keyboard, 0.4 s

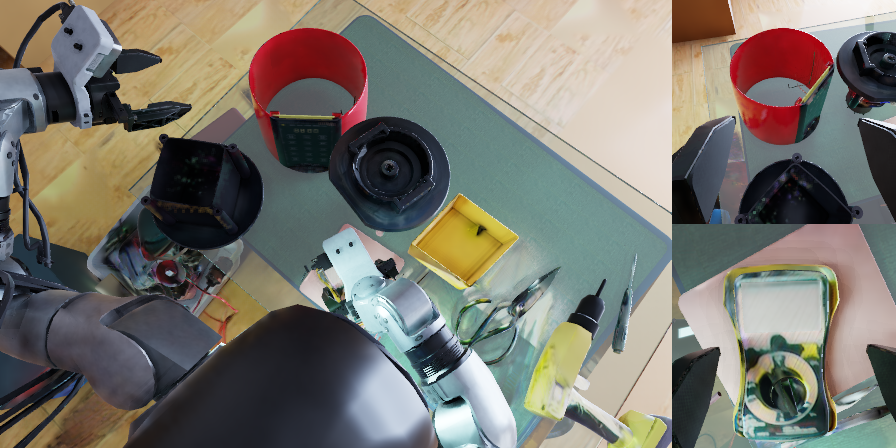R 28 712 111, -16 93 33, 89 -1 45, 81. L -195 459 298, 73 51 46, 54 -1 -84, 70. Camera 765, 0 96 27, 100 0 0

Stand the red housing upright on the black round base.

R> d32 r33 s22 i2 j1 L> d25 f58 w66 q18 j1 x31
